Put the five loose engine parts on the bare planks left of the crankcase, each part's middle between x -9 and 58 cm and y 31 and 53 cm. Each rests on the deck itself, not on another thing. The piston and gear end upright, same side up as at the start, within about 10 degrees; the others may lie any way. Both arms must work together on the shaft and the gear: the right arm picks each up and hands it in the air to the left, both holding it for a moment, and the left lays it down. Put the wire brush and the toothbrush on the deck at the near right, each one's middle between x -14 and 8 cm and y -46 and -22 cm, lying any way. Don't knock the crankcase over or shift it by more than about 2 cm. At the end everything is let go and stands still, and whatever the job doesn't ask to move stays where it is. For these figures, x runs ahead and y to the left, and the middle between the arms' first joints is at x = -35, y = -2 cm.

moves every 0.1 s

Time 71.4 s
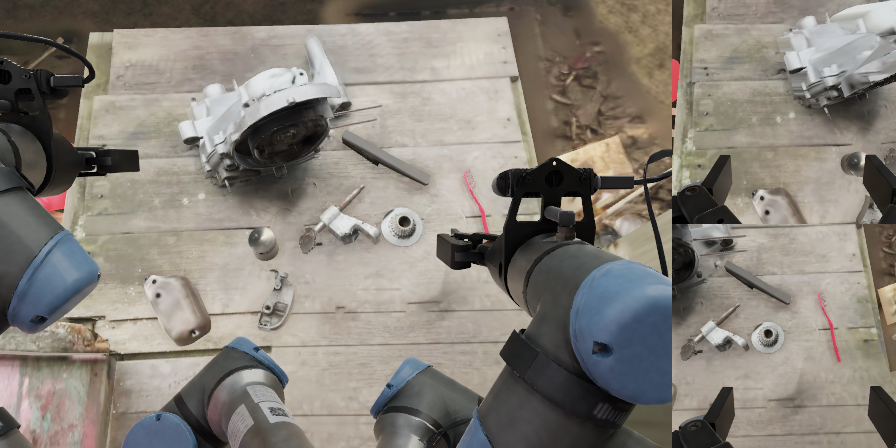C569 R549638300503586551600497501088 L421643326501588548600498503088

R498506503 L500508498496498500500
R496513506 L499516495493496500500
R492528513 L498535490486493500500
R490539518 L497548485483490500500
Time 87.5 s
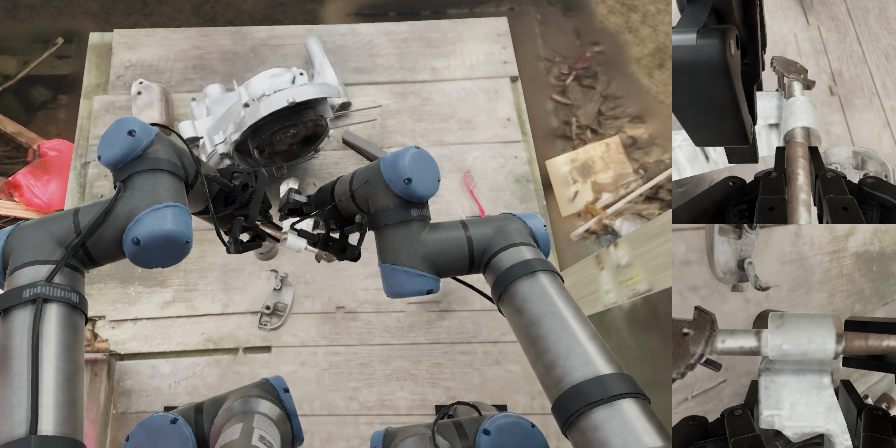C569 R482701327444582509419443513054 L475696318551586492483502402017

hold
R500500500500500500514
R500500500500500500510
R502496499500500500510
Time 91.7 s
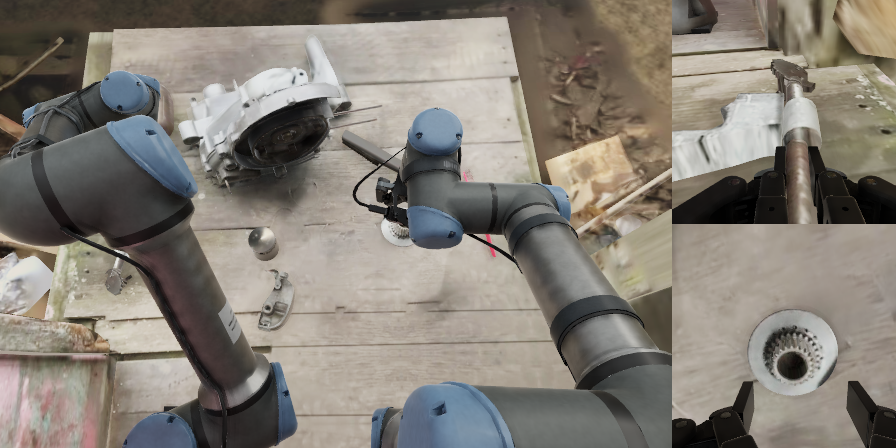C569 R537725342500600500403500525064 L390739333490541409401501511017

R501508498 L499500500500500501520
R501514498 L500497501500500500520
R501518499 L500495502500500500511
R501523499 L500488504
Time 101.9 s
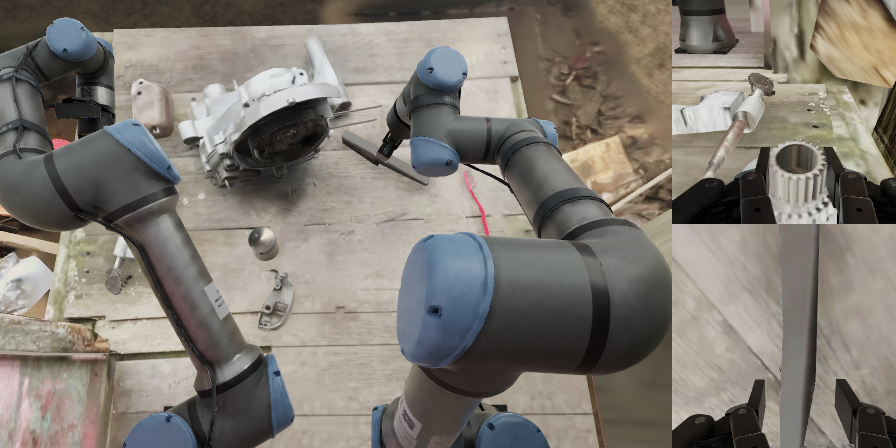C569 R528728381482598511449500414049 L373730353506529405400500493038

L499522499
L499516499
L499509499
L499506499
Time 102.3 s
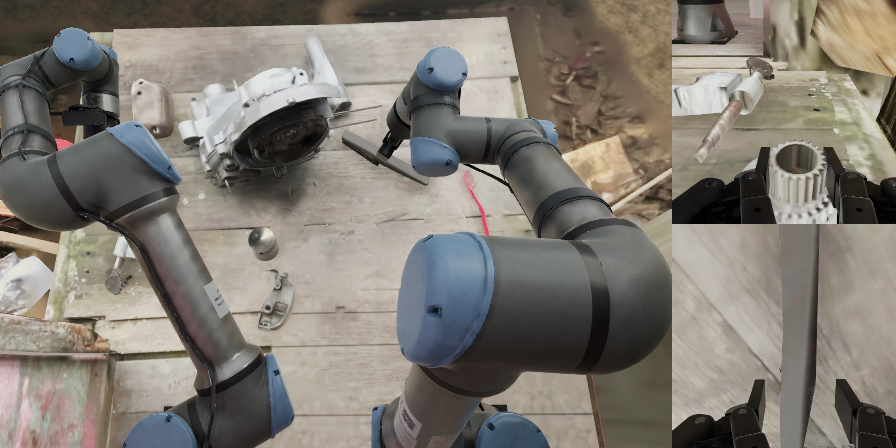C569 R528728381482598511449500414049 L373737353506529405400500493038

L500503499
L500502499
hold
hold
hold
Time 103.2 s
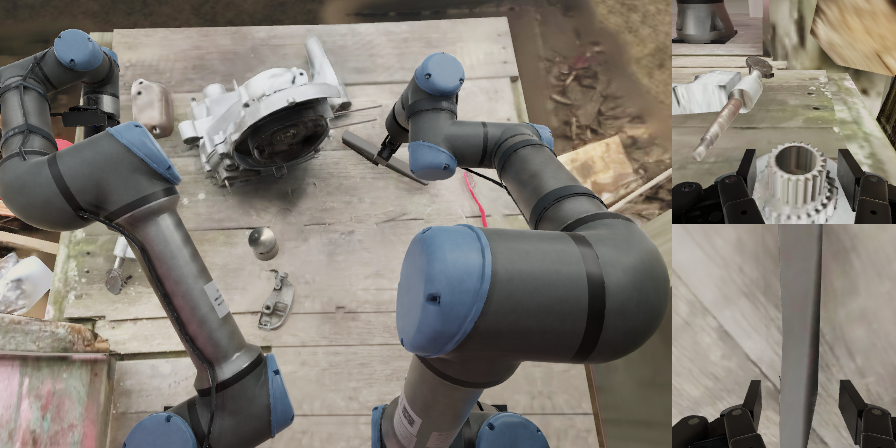C569 R528733382482598511449500414054 L373737353506529404400500494063

R495527502 L499484505500500500519
R496525502 L500477508500500500507
R497517501 L503469509501500500500
R498511500 L505466508502500500500
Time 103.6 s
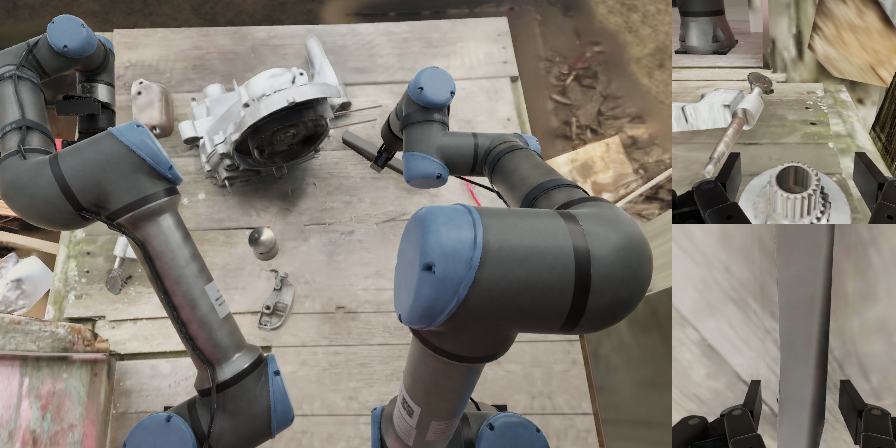C569 R527741382482598511449500414054 L373729355506529405400500494077

R499504500 L517468499507500499500
R499502501 L526472491511501499500
L543482477517502498500
L551490470520502498500
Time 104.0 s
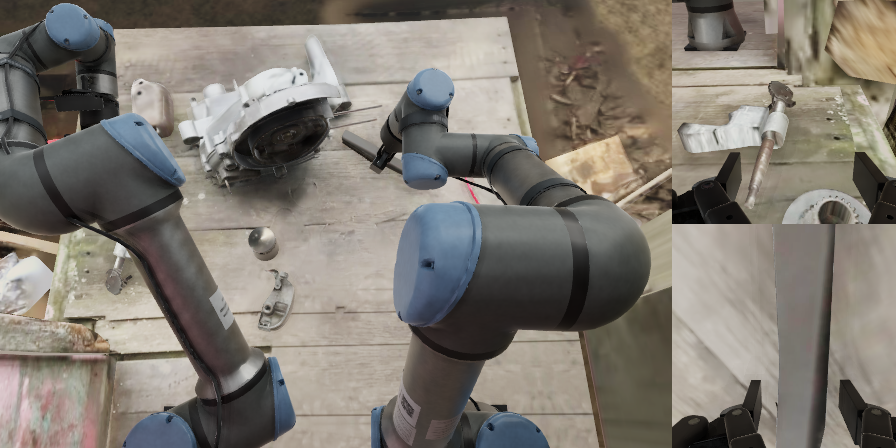C569 R526742382482598511449500414054 L384721351505543410400502495077

L560495462523502497500
L561497461523502497500
L563498460523503497500
L563499460523504498500
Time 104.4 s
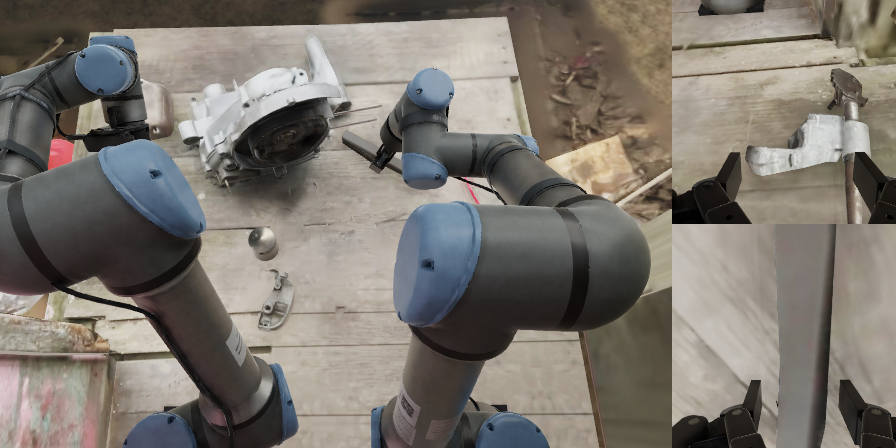C569 R526742382482598511449500414054 L407720336505567426400507499077

L562498461524504498500
L562498461524504498500
L562498461524504498500
L563499460523504499500
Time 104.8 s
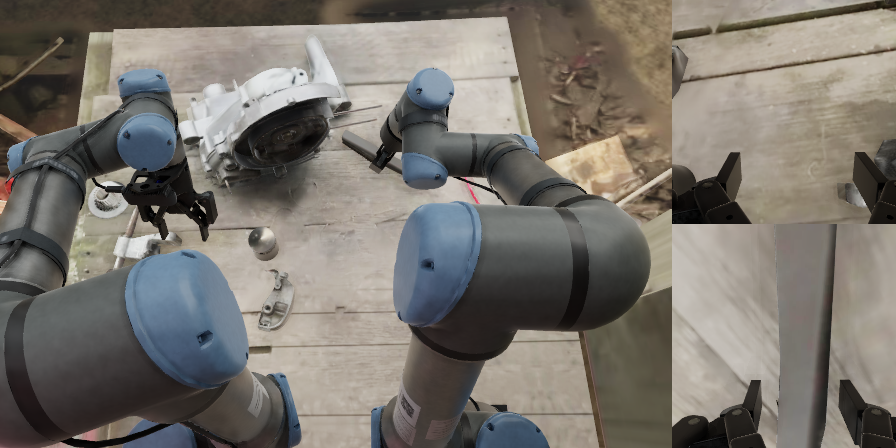C569 R526742382482598511449500414054 L430720322503586449401507507077

L562499460523504499500
L562499460523504499500
L562499461523505499500
L562498461523505500500
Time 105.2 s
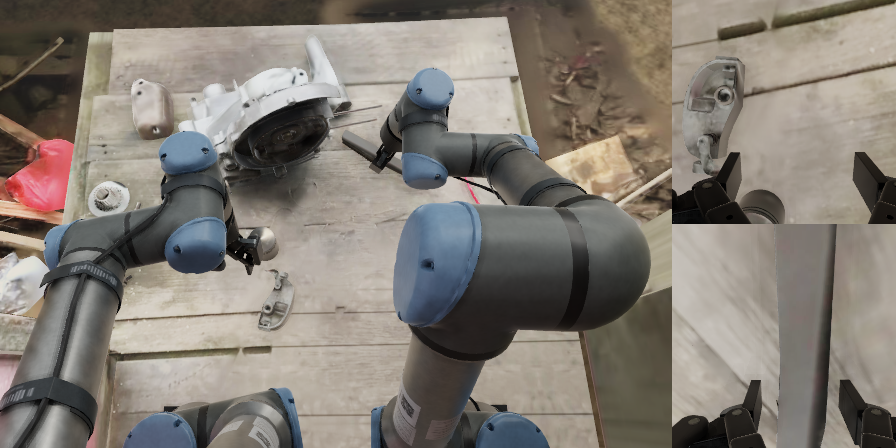C569 R526742382482598511449500414054 L453720307502597476401505514077

L555498465521504500500
L548498469519503500500
L534499479513503500500
L525499485509502501500
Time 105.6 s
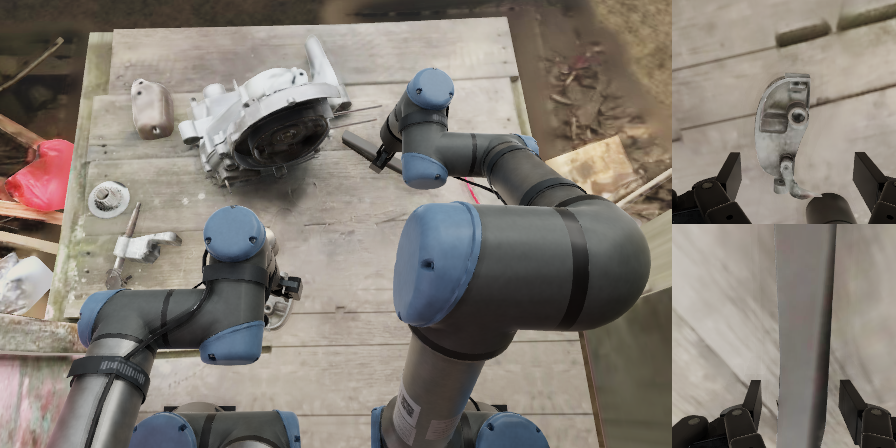C569 R526742382482598511449500414054 L469720297501600497402501519077

L511500494504501500500
L504500497
hold
hold
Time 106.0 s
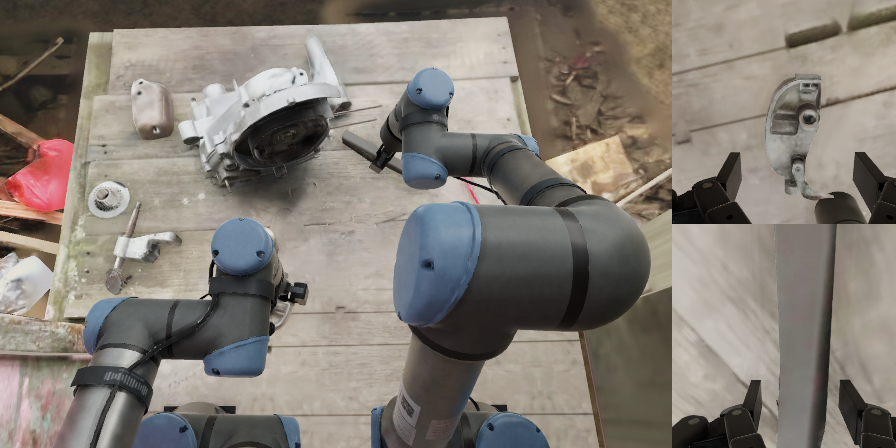C569 R526742382482598511449500414054 L471720296500600500402500519077

hold
hold
R500500500500500500460 L501505500
R500500500500500500460 L501510499
R500500500500500500460 L500519499
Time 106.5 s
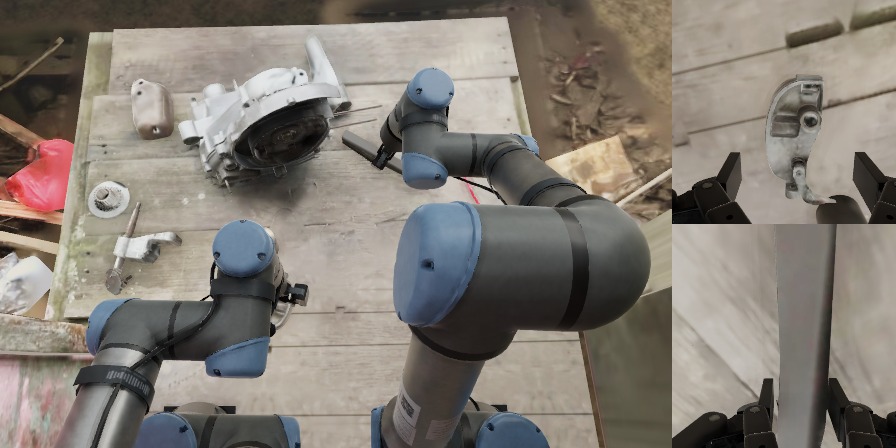C569 R526742382482598511449500414038 L471721296501600500402501519077

R500500500500500500462 L500524499
R500497499500500500466 L500528499
R500494499500500500466 L501528499
R500488493500500500466 L501527500
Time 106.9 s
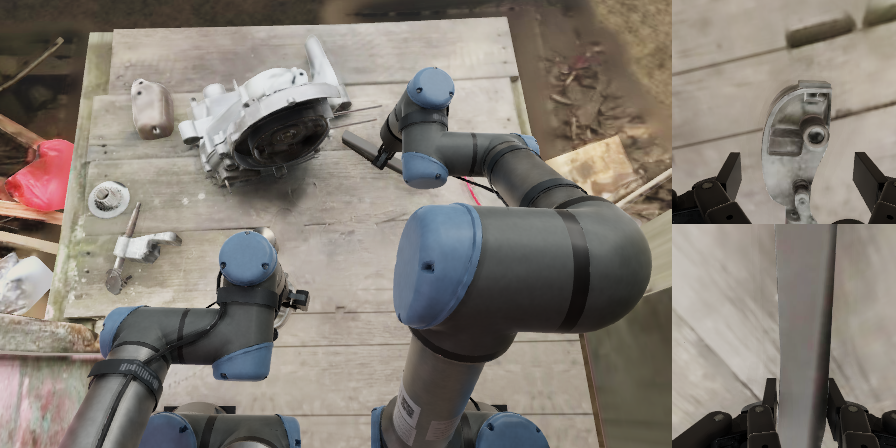C569 R526741382482598510449500414034 L471732295501600500402501519077

R500484488 L500526500
R500482476 L500522500
R500483467 L500519500
R501484457 L500513500
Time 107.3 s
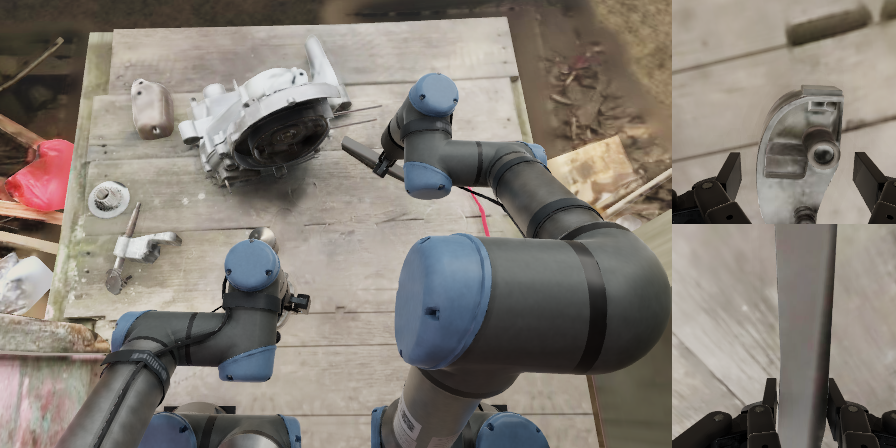C569 R526735373482598510449500414033 L471740295501600500402501519077

R502486453 L500510500
R507488448501505499490 L500504500
R511490445502509497490 L501502500
R524492443503515496490
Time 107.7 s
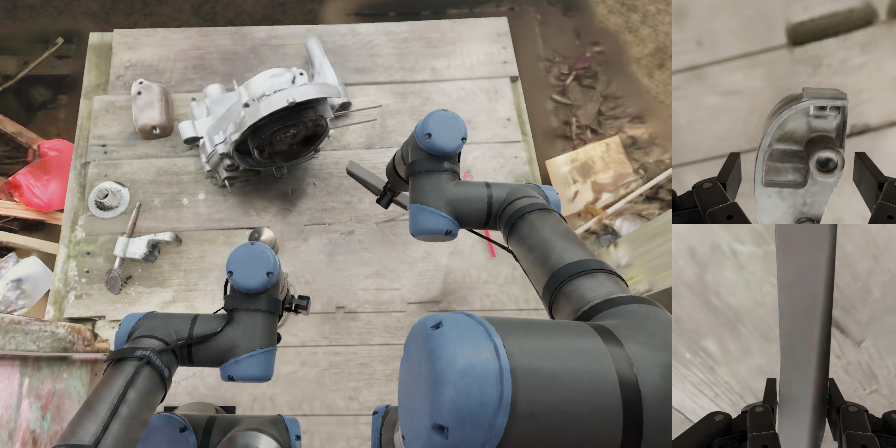C569 R529731353485598513443502418033 L471742295501600500402501519077

R533493445503517496490
R547494455502518499490
R554495464500516502490
R554503478499512504490
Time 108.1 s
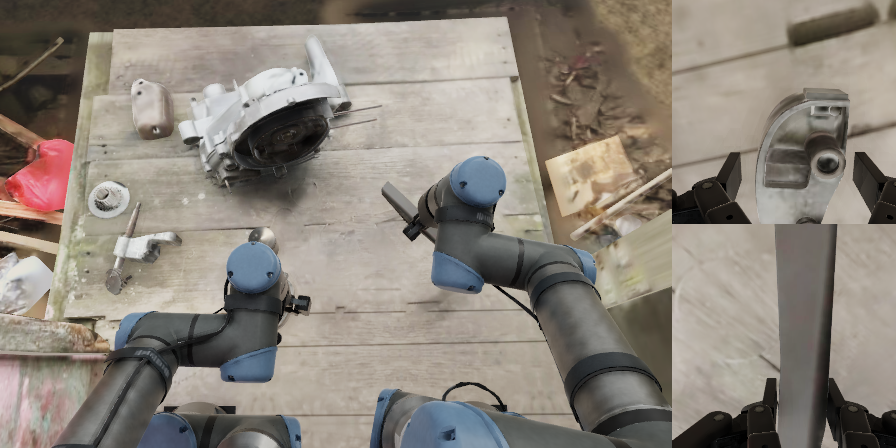C569 R546729337489598517427503432033 L471742295501600500402501519077

R547511486498509504490
R530522494499505503490
R517527496499503502490
R505525498
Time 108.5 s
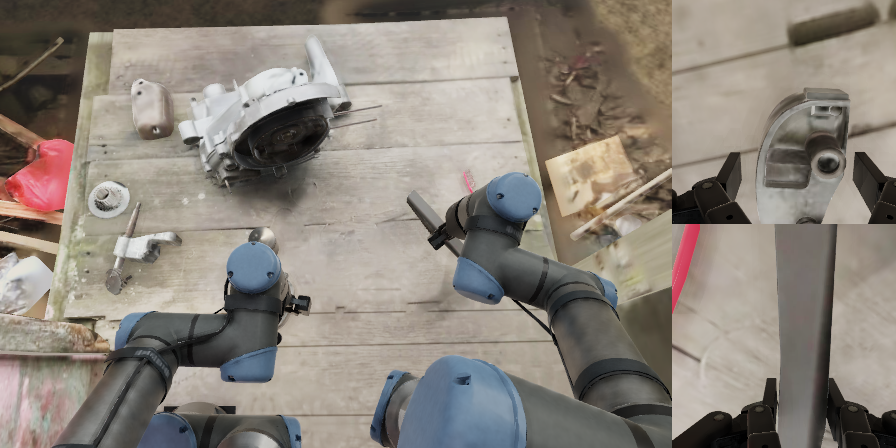C569 R557737335486598516423500436033 L471742295501600500402501519077

R502520499
R500512500
R500508499
R500503499
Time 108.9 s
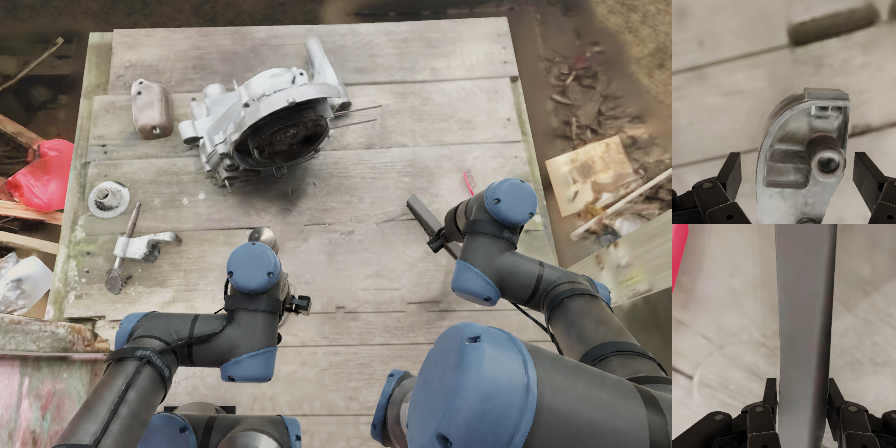C569 R557741335486598516423500437033 L471742295501600500402501519077

R500502499
hold
hold
R500500500500500500520 L500500501500500501460
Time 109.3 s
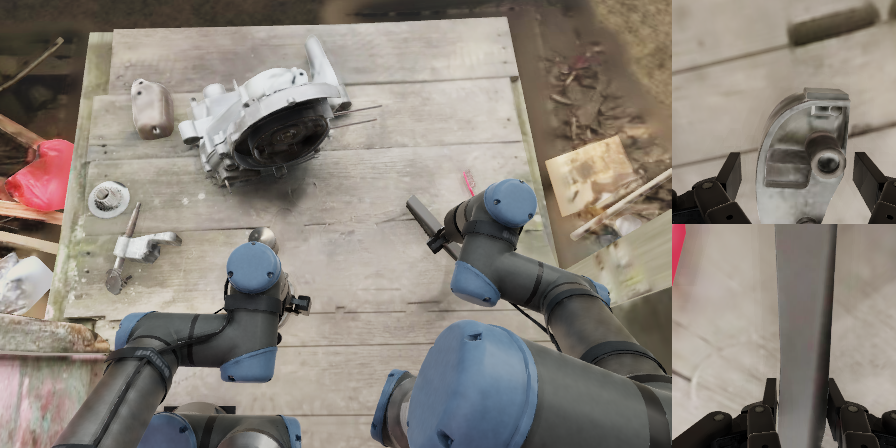C569 R557741335486598516423500437033 L472742295501600500402501519076

R500500500500500500520 L500500501500500501460
R501495500500500500520 L499499501500500500460
R501491500500501500514 L499499500500500500460
R509483507496505499500 L500496500500500500460
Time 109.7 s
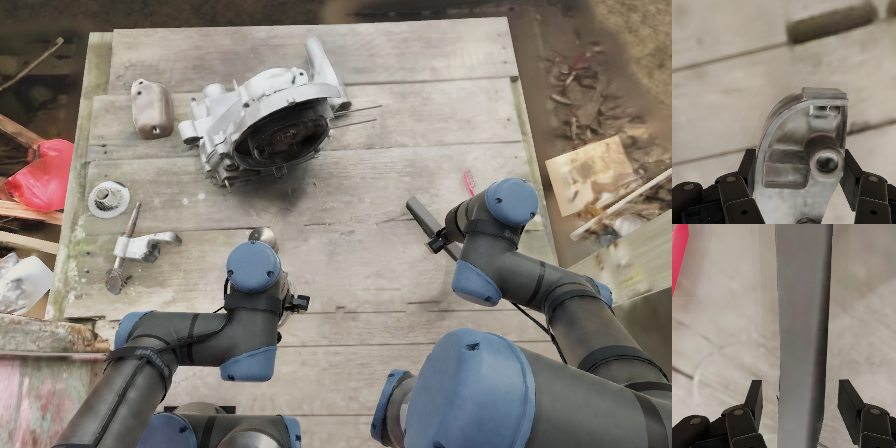C569 R557739335486598515422499437053 L471741295500600500402500519057

R516479513492509497500 L500493499500500500460
R531477524485516494500 L499480501500500500460
R539479530481521492500 L499471501
R544484534479524490500 L492462507501500500490
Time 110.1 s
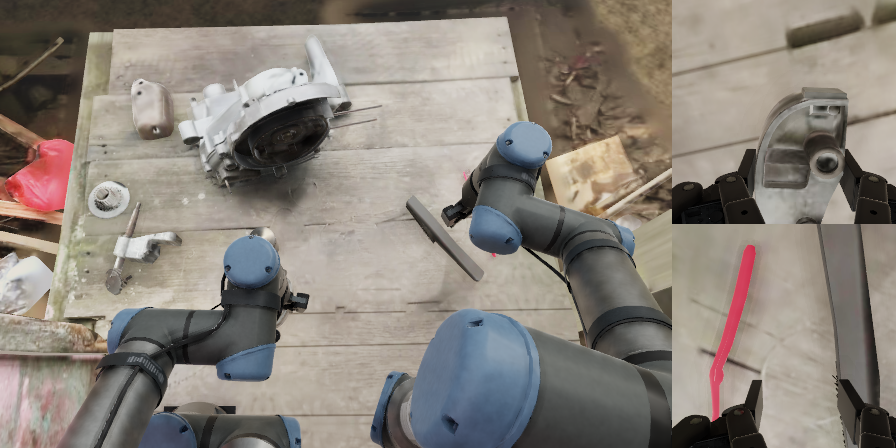C569 R569732344496600498410495456053 L471734295500600500402500519057

R541489532480523489500 L485460511503501500490
R531494524485517491500 L468464522504503500490
R522495518490512494500 L458471530505504501490
R509498508496505497500 L446484541503504500490
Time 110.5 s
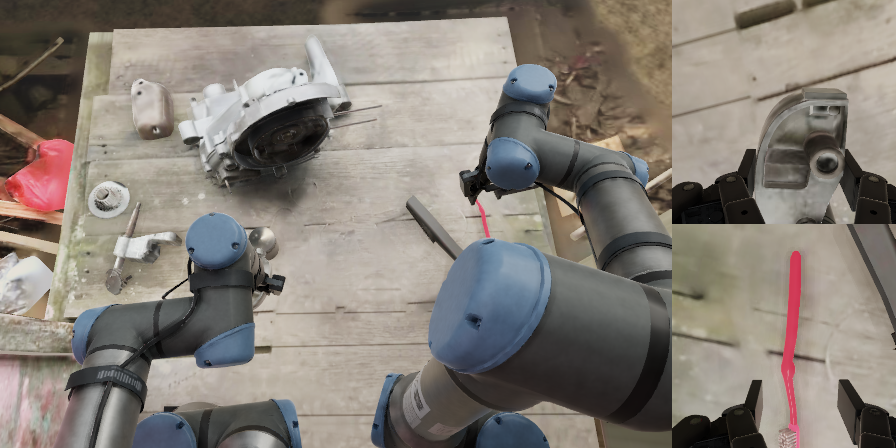C569 R580729352504598481403499476053 L459722303500600504403499523057

R504499504 L443491546502504498490
L441500551499504496490
L442503553497503496490
L443507555496501498490
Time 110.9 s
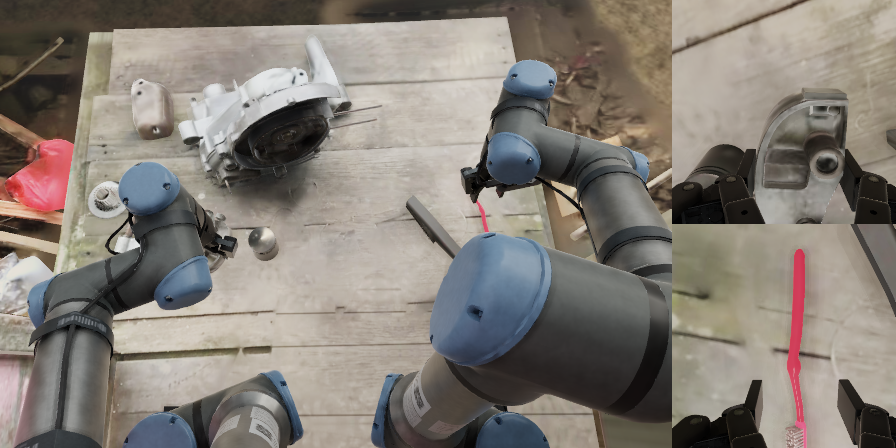C569 R580729353505598480403500477053 L438722322504600503404503527057

L443508555497499499490
L445511554498496501490
L447512553499494503490
L457519544499494504490
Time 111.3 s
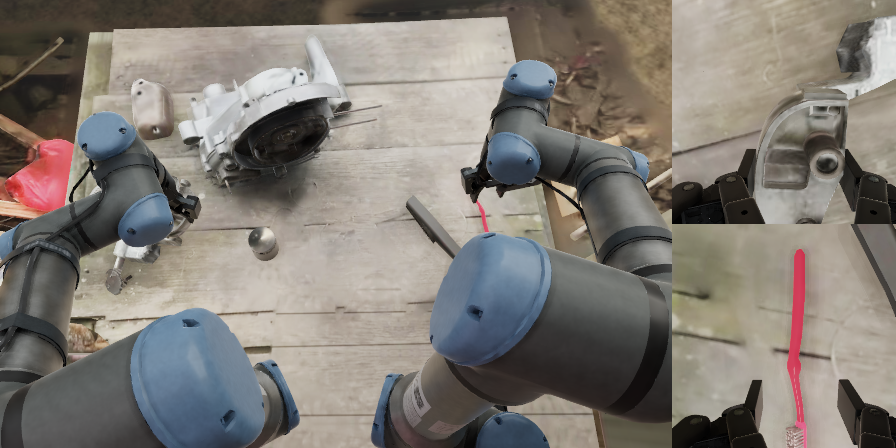C569 R580729353505598480403500477053 L418726341502600500403502522057

L465524535500496503490
L479530520
L488530512500498501490
L496526503
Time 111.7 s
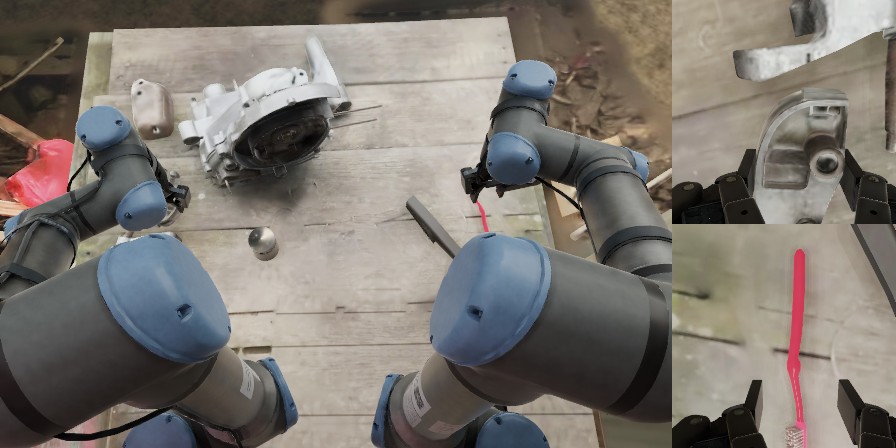C569 R580729353505598480403500477053 L410736349500600500402500519057

L498521500
L500513499
L500508500
L500503500
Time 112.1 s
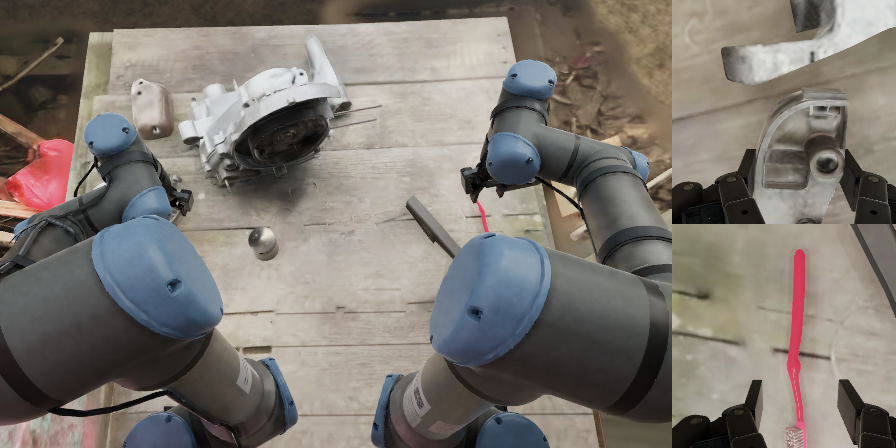C569 R580729353505598480403500477053 L410741349500600500402500519057

hold
hold
hold
R500503499500500500483 L500500499500501500522
R500507497500500500483 L499500500500501500522
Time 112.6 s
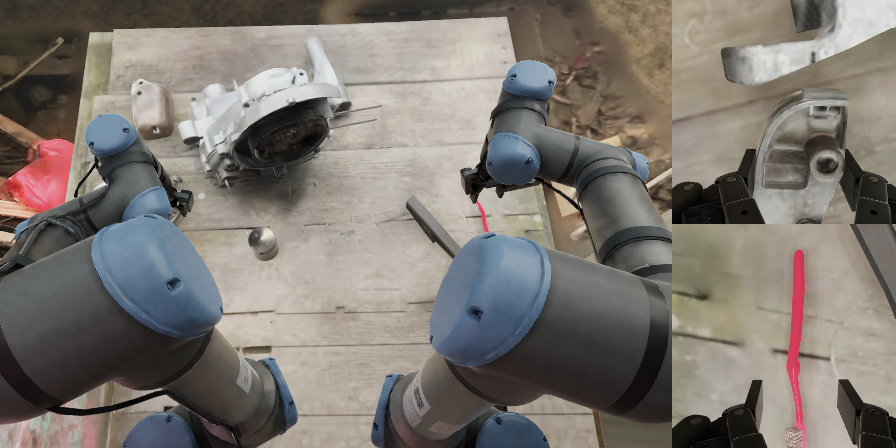C569 R580729352505598480403500477045 L410741349500600500402500519060

R501514496500500500484 L499495500500500500522
R501519494 L499490500500500500515
R502523493 L500479500
R502525493 L501471500
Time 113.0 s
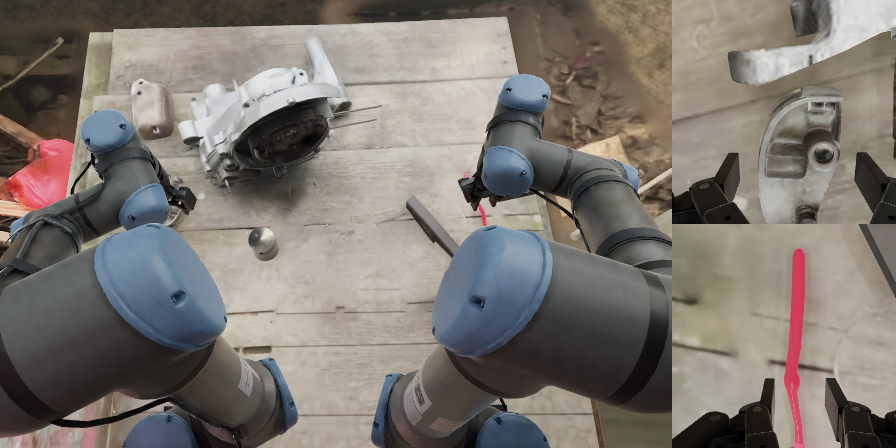C569 R580735350505598480403500477036 L410738348500600500402500519079

R503522495 L510465496
R502518496 L520465492
R502511497 L537471485
R501509498 L548478480500502500500
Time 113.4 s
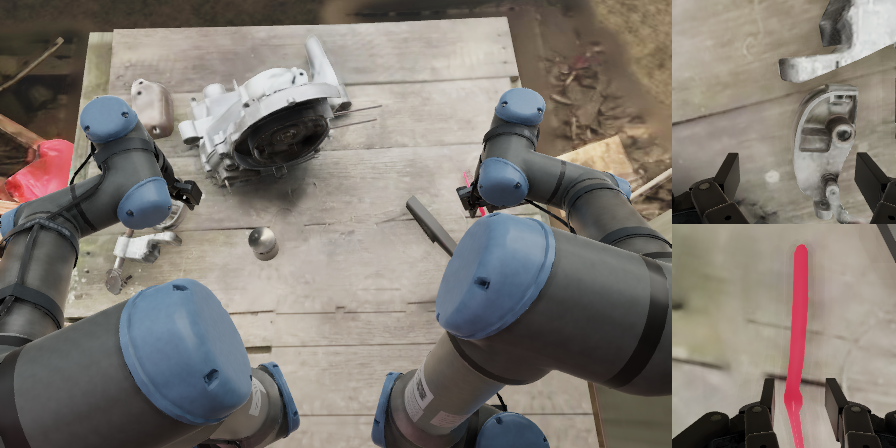C569 R580741349505598480403500477036 L417726346500600500402500519079

R501505499 L560485475
R501503500 L564487474500503500500
L567489472
L567489472500503500500
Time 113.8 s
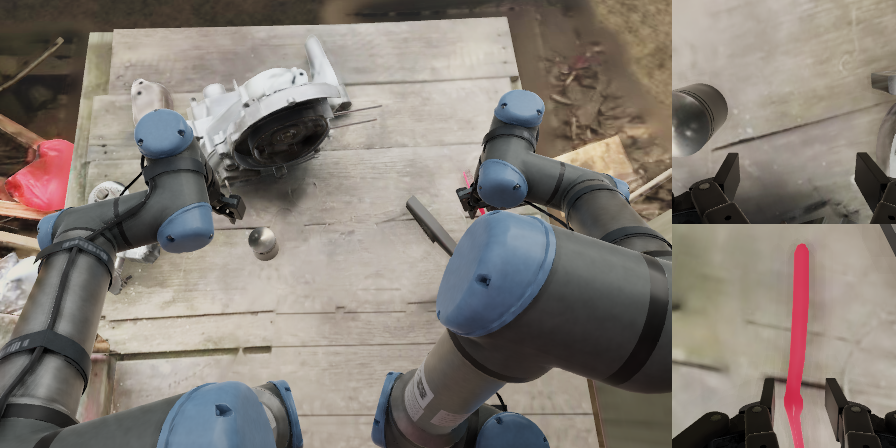C569 R580742349505598480403500477036 L440721337500600500402500522079

L559491475
L552492478
L536494484
L526496489500501500500
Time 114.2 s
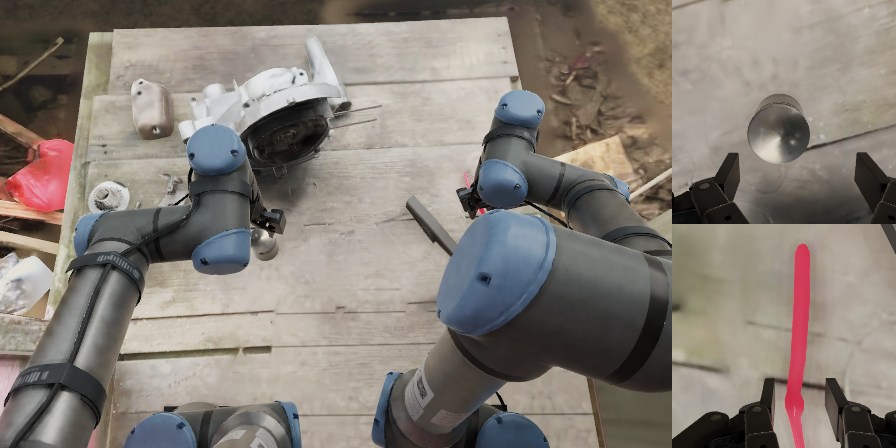C569 R581743349505598480403500477036 L461717329500600500403500524079

L511499495
L505500497
hold
hold
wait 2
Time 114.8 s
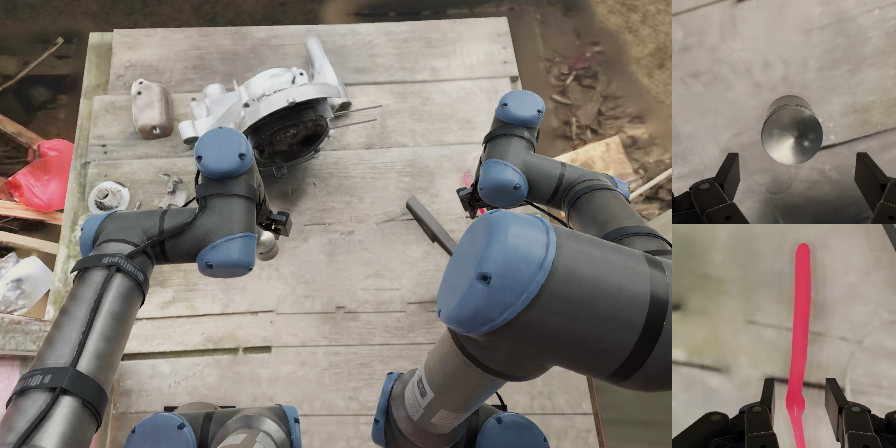C569 R581743349505598480403500477036 L463717328500600500403500524079

R500500500500500500464 L500504499
R500500500500500500464 L500508499
R500499500500500500464 L500515499
R500499500500500500480 L500519499
